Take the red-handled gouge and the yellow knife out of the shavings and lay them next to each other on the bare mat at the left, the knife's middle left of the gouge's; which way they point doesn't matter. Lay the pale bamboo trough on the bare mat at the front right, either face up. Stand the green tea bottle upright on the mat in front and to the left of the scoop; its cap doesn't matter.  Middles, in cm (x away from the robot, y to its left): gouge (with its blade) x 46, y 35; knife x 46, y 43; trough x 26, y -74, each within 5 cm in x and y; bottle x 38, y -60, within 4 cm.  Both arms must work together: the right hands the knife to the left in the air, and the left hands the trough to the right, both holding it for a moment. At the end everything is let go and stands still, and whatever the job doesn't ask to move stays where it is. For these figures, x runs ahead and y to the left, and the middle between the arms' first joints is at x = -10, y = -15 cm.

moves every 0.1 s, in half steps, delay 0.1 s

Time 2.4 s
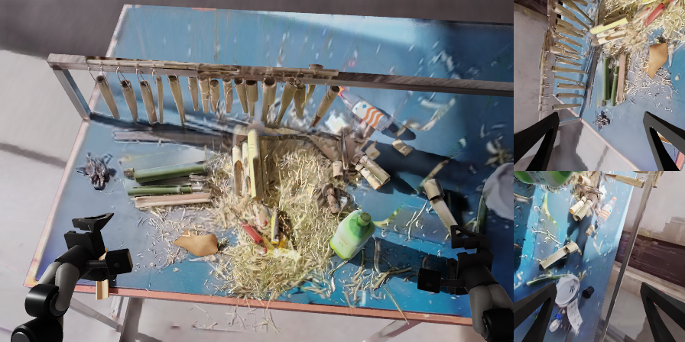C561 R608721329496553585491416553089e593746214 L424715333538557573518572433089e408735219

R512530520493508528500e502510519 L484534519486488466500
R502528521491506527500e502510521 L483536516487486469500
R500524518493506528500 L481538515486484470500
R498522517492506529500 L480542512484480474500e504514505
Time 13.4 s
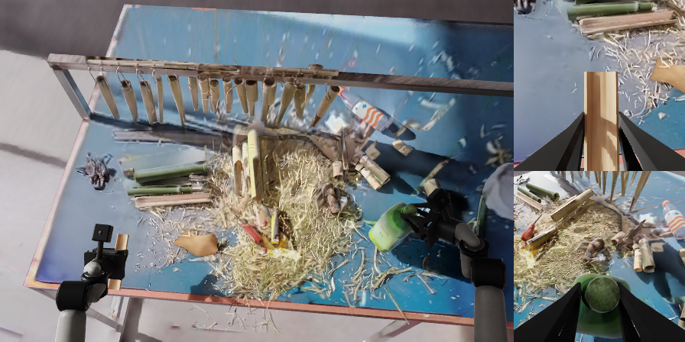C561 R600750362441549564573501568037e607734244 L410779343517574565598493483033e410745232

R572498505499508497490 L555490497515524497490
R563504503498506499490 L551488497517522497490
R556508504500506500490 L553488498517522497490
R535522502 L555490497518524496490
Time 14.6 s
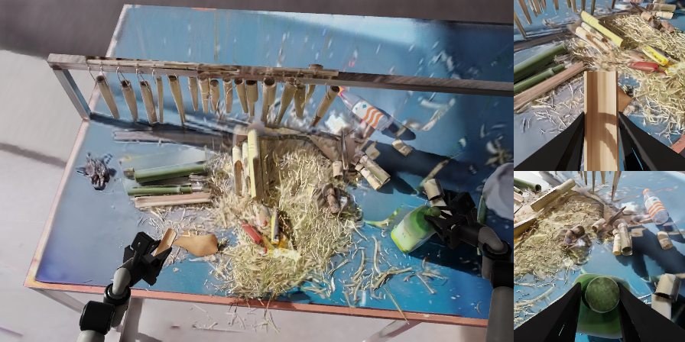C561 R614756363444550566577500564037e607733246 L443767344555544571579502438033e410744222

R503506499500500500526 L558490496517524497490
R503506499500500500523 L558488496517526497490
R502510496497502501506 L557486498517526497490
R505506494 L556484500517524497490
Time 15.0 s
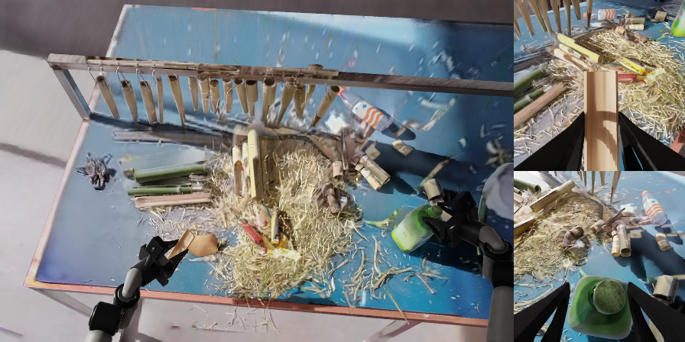C561 R615755363445550567577500564062e607732246 L455765343568535565567507426033e409743223

R507502490 L554482500520524497490
R514488482 L552484500520524497490
R515482474 L552486500519524498490
R518472469497498501500 L554482500519524498490e483480538
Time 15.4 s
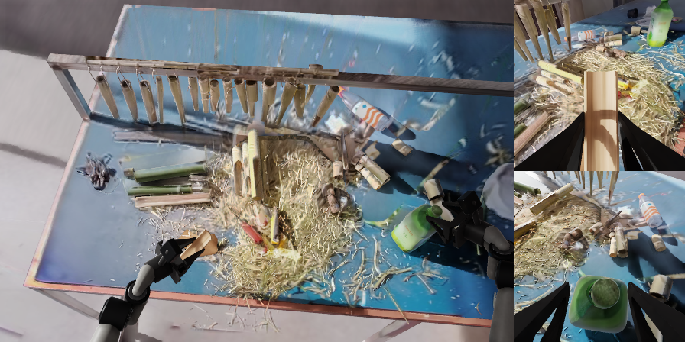C561 R617751361445549568578499563062e608732245 L467761343579524557555515418033e407742228

R517466466 L552480500519524498490e483480543
R503476468502496501500 L552482500520524501490
R490488472504492500500 L551482501521522499490
R466504478510486503500 L554480500520524497490
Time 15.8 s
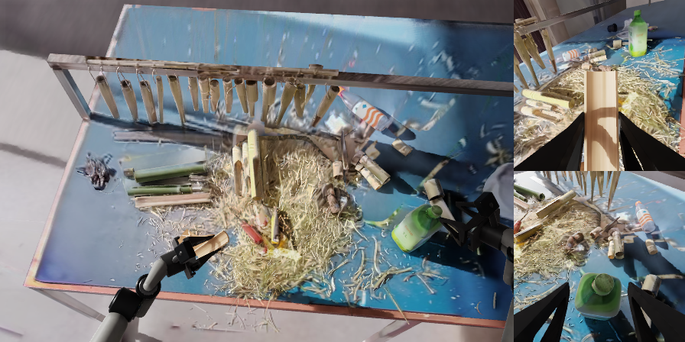C561 R619741356444547568575496566062e608733242 L478758342588517545540525412033e406741236

R457510483513484505500 L553478502520524497490
R442520486517482506500 L553476502521522498490
R436522490520482506500 L553474502521522498490
R431522490522480505500 L555478499521524495490
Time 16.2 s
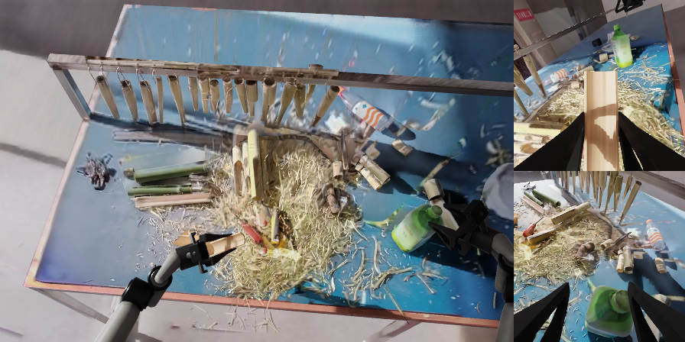C561 R608741354435537566567487573062e605738239 L489754342594510532527535410033e410744244

R431526490522480505500 L555480501521524495490
R433524490521482506500 L556480500520524497490
R430524491520480506500 L557476498520524497490
R432524492521480504500 L556476500522524496490
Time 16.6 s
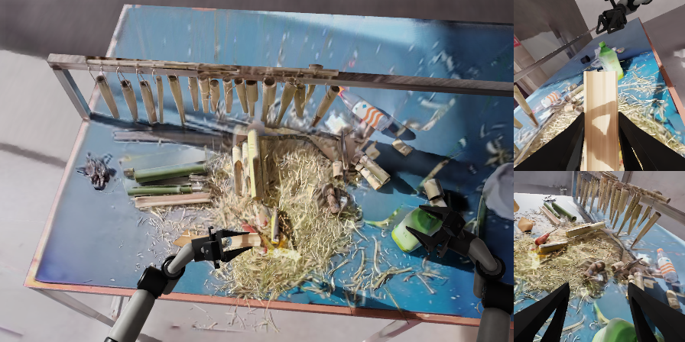C561 R593743353424524561556475579062e601744238 L500751342598503517514546412033e416749252

R433522490521480502500 L557480498520524497490
R432518492523480503500 L559482499520524497490
R431514494523480503500 L560480497522524496490
R431514494522480505500 L560480497520524497490
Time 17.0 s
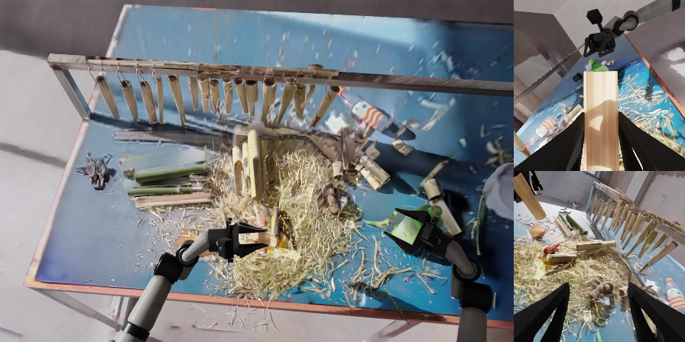C561 R579745352416513553545462581062e597749239 L510747342600499501502557418033e424752261

R434516493522480505500 L559480494520524497490
R436518494521480502500 L555480497520524497490
R437518495521482502500 L555482497520524497490
R436516494523482503500 L552486495517520497490
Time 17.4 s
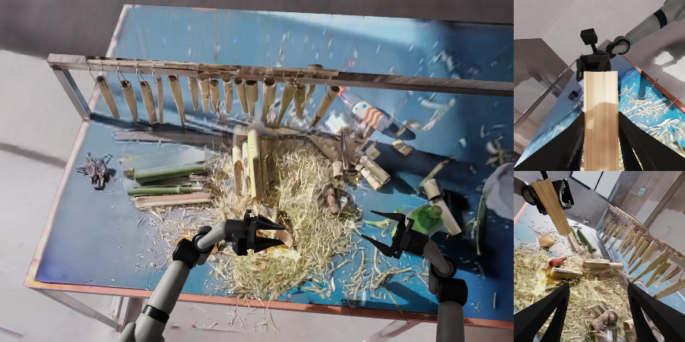C561 R567746351410504542535450579062e594753242 L519744342599497487492565425033e432753269

R434518493523480503500 L546486494514518498490
R433518495521480504500 L537492494512514499490
R441514497519482503500 L528494494510512498490
R461510498513488502500 L520498492509508500490
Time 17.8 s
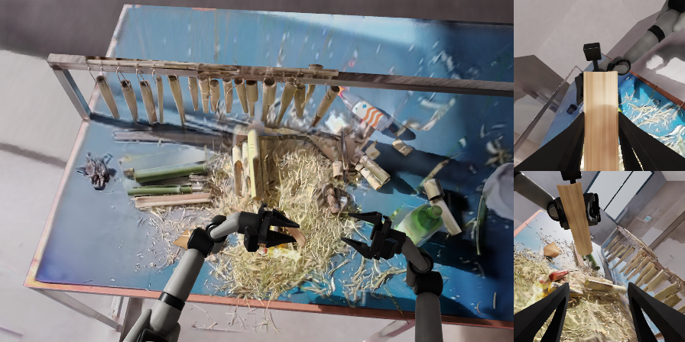C561 R553748349404496529525437574062e588756248 L526741342597496477487572431033e440753276

R467512499511492501500 L514502494504506502490
R466514496509492500500e497496519 L510504494504504502490
R464516495508490502500e502492519 L510504494
R480514499504494500500 L510504494
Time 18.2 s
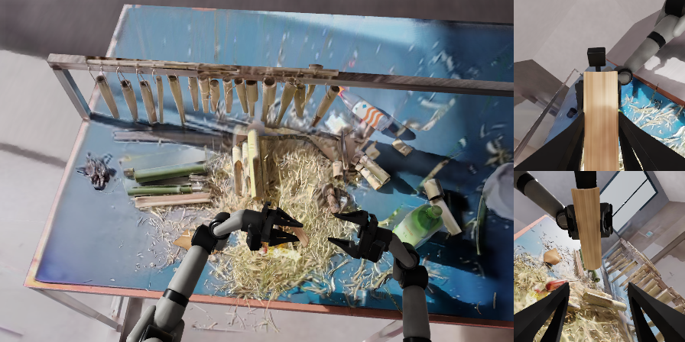C561 R545749348402493520520430569062e586757253 L528740342597496475485573433033e442752278

R488510501503496499500 L508506493
R483510498504494500500 L506506492
R481514497504494502500 L506506492
R481514497502496501500e503492511 L506506492
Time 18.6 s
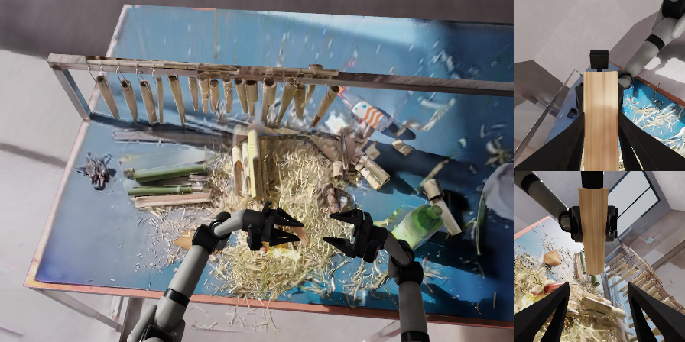C561 R543749349402492518518428567062e586756256 L528740342597496475486573433033e442752278

R486512497e512488506 L505508494
R492510498501498498500 L505508494
R494512499503496499500 L506506492
R492512498 L506506492
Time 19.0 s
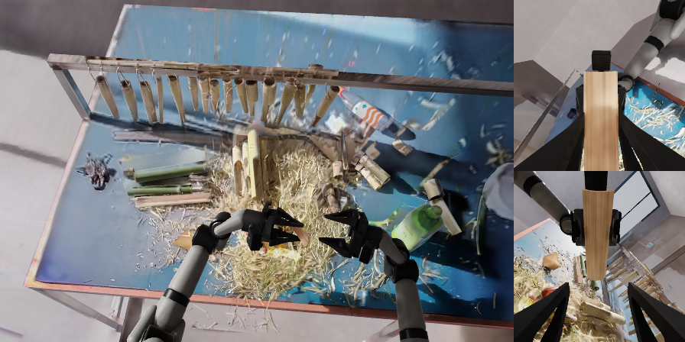C561 R541749349402492516517425565062e586755257 L528740342597496475486573433033e442752278

R493512496 L506506492
R496510498 L505508494
R496510498 L505508494
R496510498 L506506492
R497510496 L506506492
R497510496 L505508494
R497508496 L505508494
R497508496 L506506492
R496508498 L506506492
R496508498 L506506492
R497508496 L505508494
R497508496 L505508494
R487508498 L506508492
R477508502 L506506492
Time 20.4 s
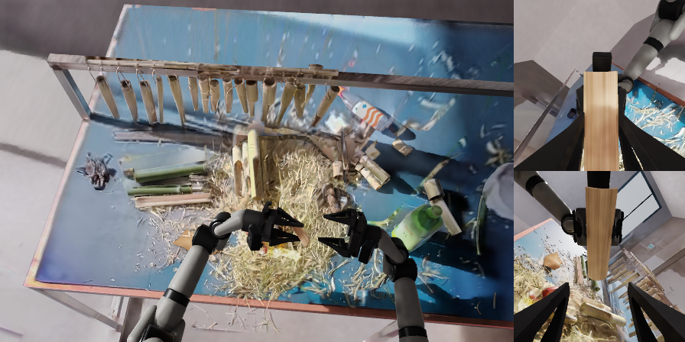C561 R540749349401492515516425565062e585755258 L528740342597496475485573433033e442752278

R455506504 L506506492
R444502508 L505508494
R457500505 L505508494
R466502505 L506506492
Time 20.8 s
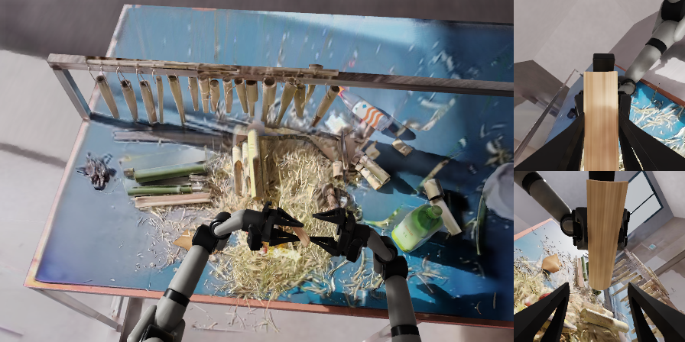C561 R532750350401492514515425565062e583756259 L528740342597496475485573433033e442752278

R468502506 L506506492
R465502502 L505508494
R471500503497500501500 L505508494
R483502503 L506506492
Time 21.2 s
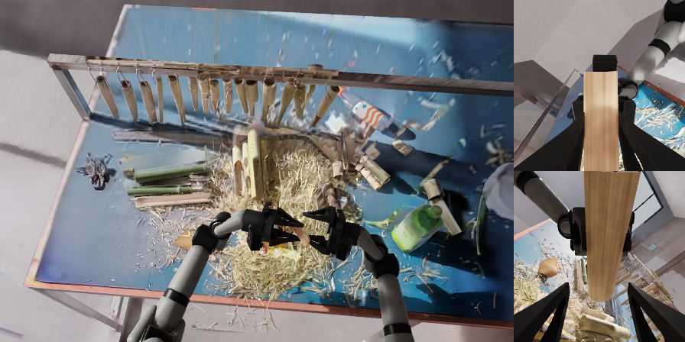C561 R527750351401492514516426565062e581757260 L528740342597496475485573433033e442752278

R484502501 L506506492
R484504501 L505508494
R479502501 L505508494
R481502502 L506506492
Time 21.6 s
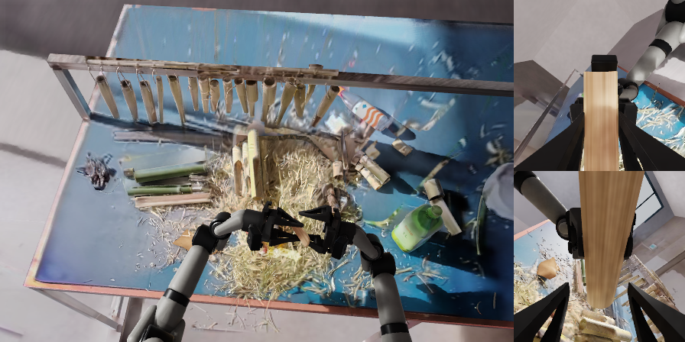C561 R524749351401492515516426565062e580758260 L528740342597496475485573433033e442752278

R484502501 L506506492
R486502502 L505506494
R488502501498500499460 L505508494
R494502499498500499460 L506506492
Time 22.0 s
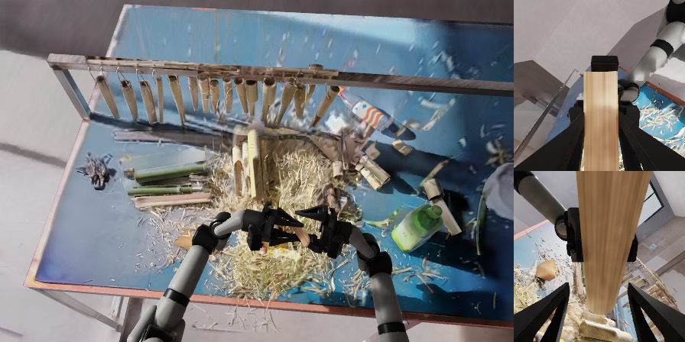C561 R522749352401492515515426566049e579758260 L528740342597496475485573433033e442752278

R496502500500500500460 L506506492
R496506498500500500466 L505506494
R496506498498500499466 L505508494
R496504498498500499466 L505506494
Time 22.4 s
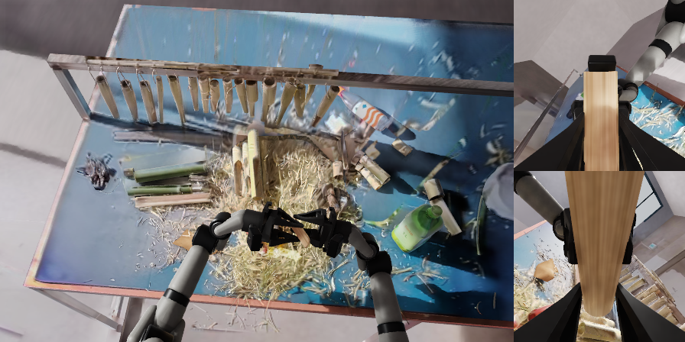C561 R522749352401492515516426566035e579758260 L528741341597497474485573434033e442752278

R496506498 L505506494
R495506497 L505506494
R495506497 L505506494
R496506495 L505506494
R496506495 L505506494
R495506497 L507504495
R495506497 L507504495
R495506497 L507506495
R496506495 L505506494
R496508495 L507504495
R496506498 L507504495
R495506497 L507506495
R496506498 L505506494
R496506498 L505506494
R495506497 L507504495
R497506496 L507504495502504501525
R496506495 L507506495502504501525
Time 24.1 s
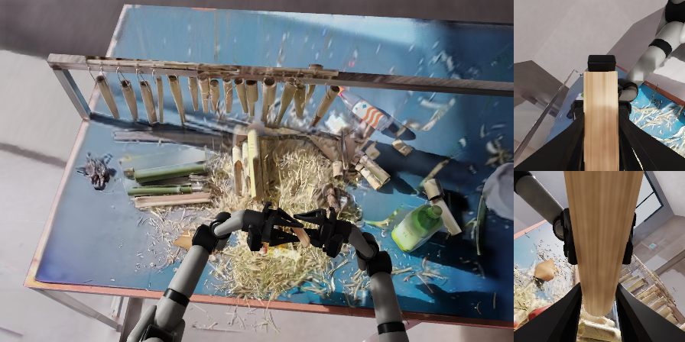C561 R522749352401492515516426566035e579758260 L528741341597497474485574434035e442752278

R495504497 L507504495502502501523
R496506498 L503502495502502501505
R498506499 L503504495
R498506499 L502502496
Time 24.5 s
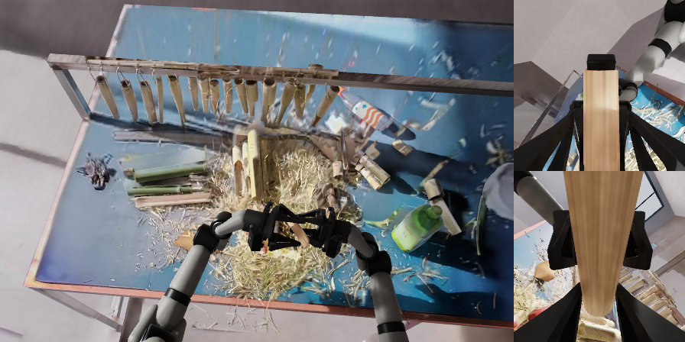C561 R521749352401493515515426565035e579758260 L529741341596497474484574434057e443752278

R498506499 L503502495
R498506499 L503502495
R498506499 L502502496
R499506497 L502502496
R500506500 L499502497
R503506499 L487504500
R504504497 L476502503
R528508494 L463502510
R552512491499502497490 L452504514501498503500
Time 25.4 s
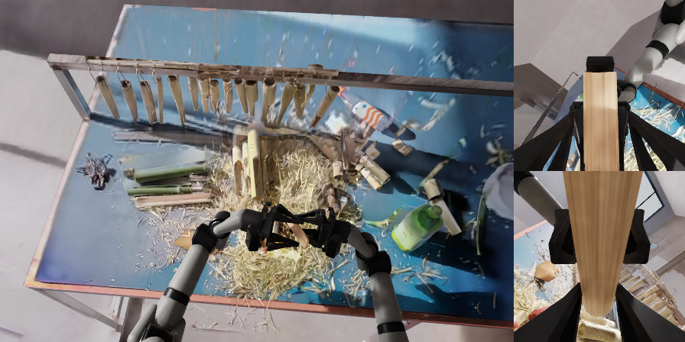C561 R522748351401491514516426566035e580758259 L526741342596497472484574435057e441751279

R570522486500504487490 L457508514500498509500
R572526483501506480490 L463510510503498513500e463472506
R568528481502506479490 L475510510503496517500e462468508
R567526478502506479490 L482514509503496524500
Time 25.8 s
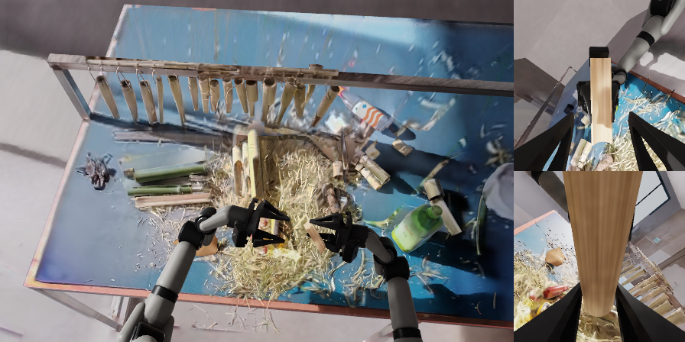C561 R534752349402501518511425565035e585756257 L518742344597503474480573435057e437749279

R567526478502506479490 L492520503503496529500
R567526478502504479490 L496520503504496531500
R565526479500504478490 L496520503504494531500
R568524481500506478490 L495522504504494531500
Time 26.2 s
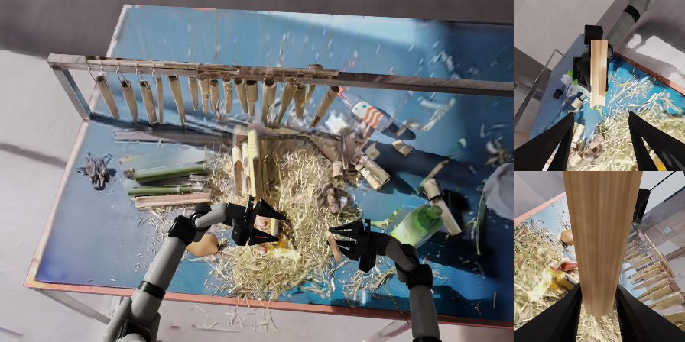C561 R549757345404516522501423563035e592752251 L516746346595524479468569436057e430743280

R571526480502506479490 L496522503504496531500
R567528478501506480490 L495522504502496530500
R569530479499506479490 L495520504504494531500
R569528479499506479490 L494520504504494531500
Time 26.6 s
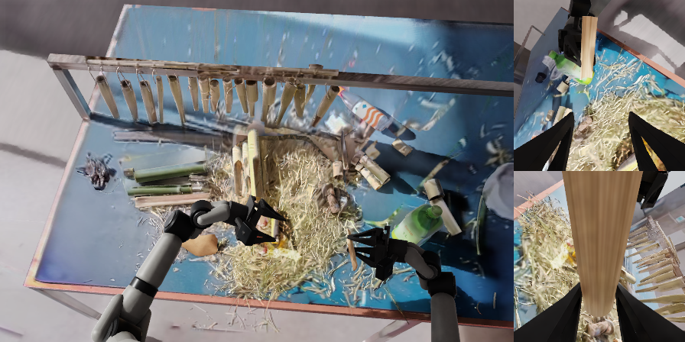C561 R562762342408530526493422563035e597748247 L515750347588544483456563435057e426738280

R571526480500506478490 L494520504504494531500
R570526482500506478490e528468485 L493520505504494531500
R568528481500506478490e527468487 L494520504504494531500
R570526482500506478490 L494518504504496531500
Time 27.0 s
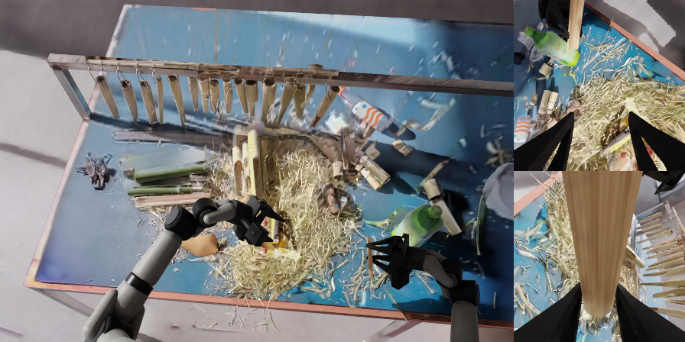C561 R575767338415543530483424563035e601744244 L514753348578562489447554435057e423733281

R570522482499508479490 L493518505504496531500e500486509
R570524482498508479490 L493518505504496531500e502486510
R572526483495510475490 L495518504503494529500
R572526483491512473490 L495518502504496531500
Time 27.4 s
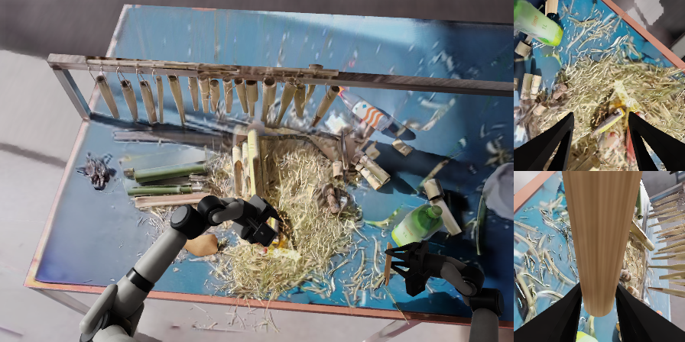C561 R589771335424555534476427564035e603741242 L513757350563577493440544433057e423729283

R573524485490514475490e515478483 L494516504504496531500
R572526487488514476490e514478485 L493514505505494530500
R573522490486516475490 L493516505505494530500
R573518490485518472490 L495518504505496530500e511462522
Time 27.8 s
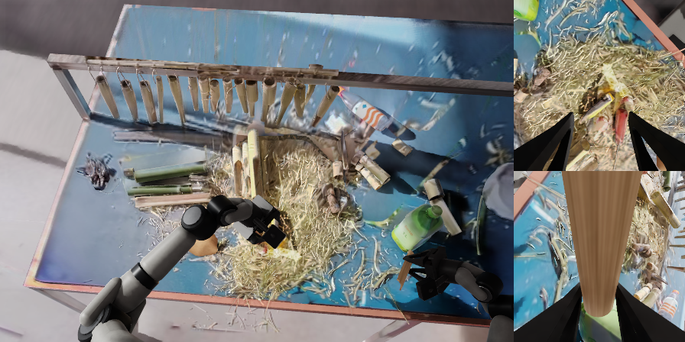C561 R603776334439570537471437572035e605738239 L510761351545589498435532431057e424724286

R573520490483518471490 L496520507505498530500e513458522
R568520490482518473490 L490520515509496531500
R569518493481520472490 L486522518510496530495
R571516493481520470490 L491528509508498529495
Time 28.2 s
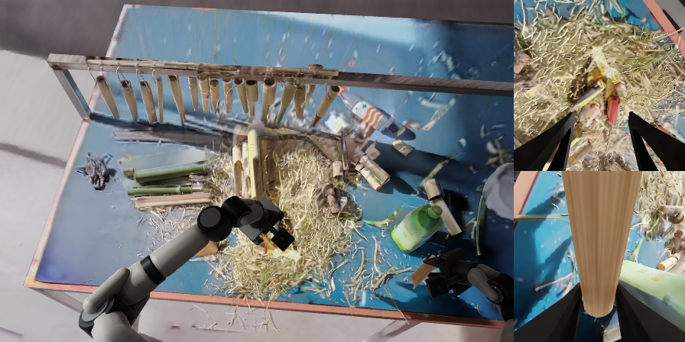C561 R618780332459585535472452583035e606736237 L509765352526596503431521431056e426718290

R569516493481520470490e513474496 L487532512508498529500e521470520
R570514491481520472490e515470497 L487534512510500530500e523466521
R571514493481518470490 L484532519514500530500
R570512495483520471490 L485532521513502527500
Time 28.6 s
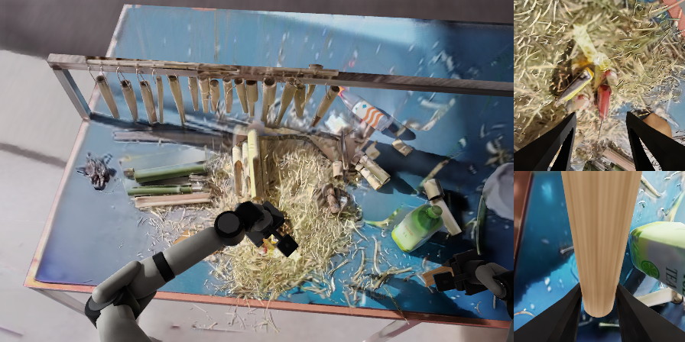C561 R630783330479594527476468592035e608733237 L506772354508599508428511431052e430714293

R570512495483520471490 L486540515510502528500
R567512496482518473490 L483544516512502529500e530484515
R568510499482518473490 L489536512511502523500e528480515
R574504500485520472490 L491524518511502519500
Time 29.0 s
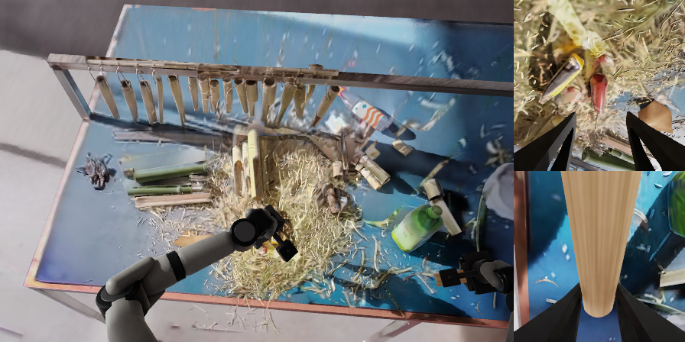C561 R646788328504599513487487598035e610728240 L502782356487598516425501433052e435712295

R570508500485520472490 L494514517511502514500
R565512500487518473490 L495516509508502511500
R550520503490514479490 L497514501504502506500
R542524506495510484490e500482536 L496506503e511482505
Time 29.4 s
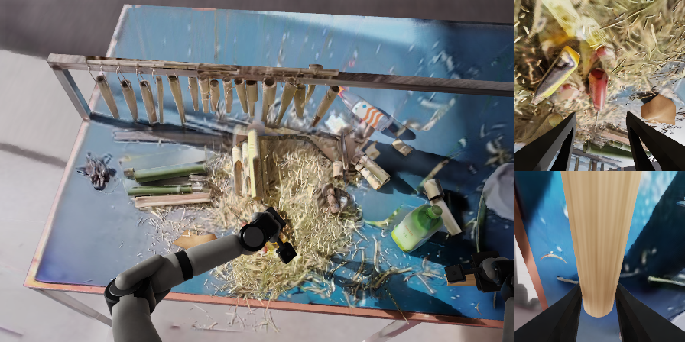C561 R656793327520598501497499600035e611724245 L501784359481596521425499434052e438711297

R527534509500506491490e493502532 L499504502e511478505
R512544511
R501542507 L504498502
R495534506
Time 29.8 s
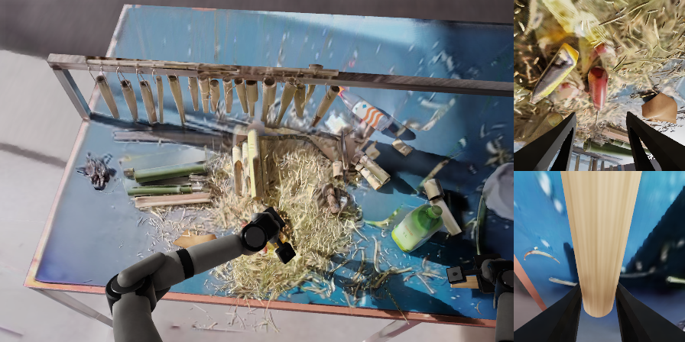C561 R662801327527596498501502600035e610724251 L501784359480595522425499434052e439708297

R499516506
R501508507 Le507484504
R500504504 Le507484504
L499496502
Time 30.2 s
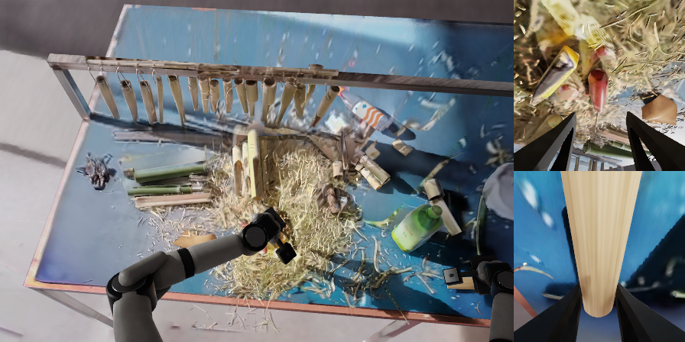C561 R662804327527596499501501600035e609726252 L501785359480596522425499434052e440707298

R499502502500500500524 L501496503
R499500502500500500524
R500500500500500500522
R498500499500500500505
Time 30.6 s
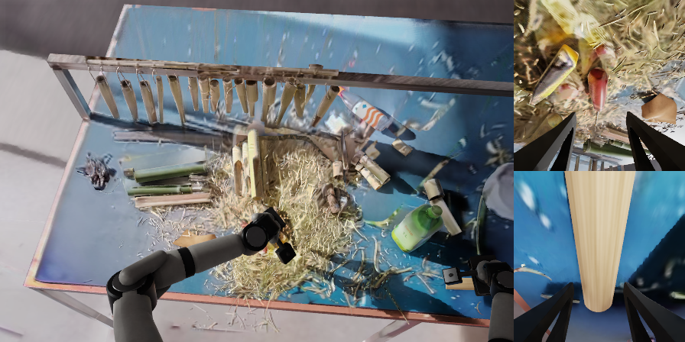C561 R662805328527596499501501600057e609726253 L501785359480595522425499434052e440707298

hold
hold
hold
hold
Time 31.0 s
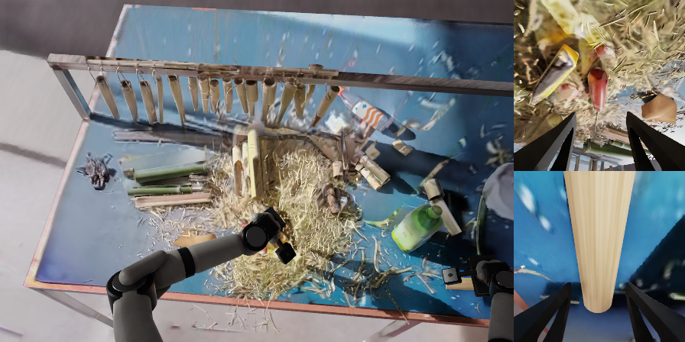C561 R661805328527596499501501600058e609726253 L501785359480595522425499434052e440707298

hold
R502496501
R502490501
R502474501
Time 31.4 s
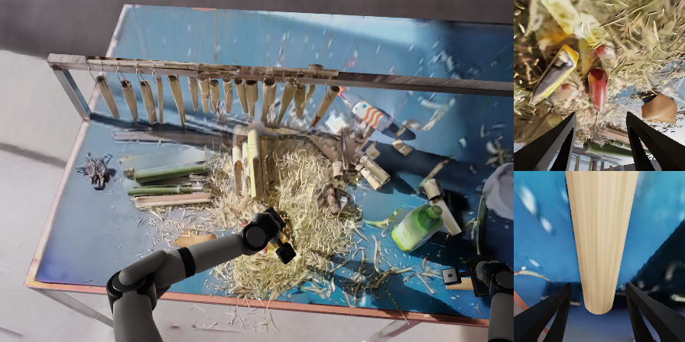C561 R661805328526596499501501600058e609726252 L501785359480595522425499434052e440707298

R504462502
R506452496
R505454496
R505464494 Le507486504
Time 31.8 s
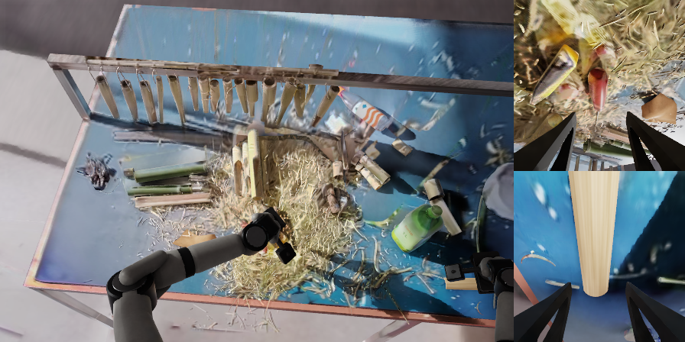C561 R661796329526597500501500600058e611723250 L501785359480595522425499434052e440706298

R505472494 Le507486504
R503478495
R502480496e501502494
R501482498e500504496
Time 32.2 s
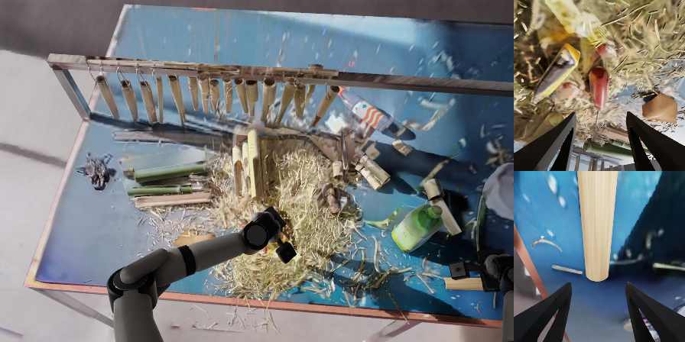C561 R661791328527596500501500600058e612720248 L501784359480595522425500434052e441705298

R501486498
R497494496
R498492495
R500484500
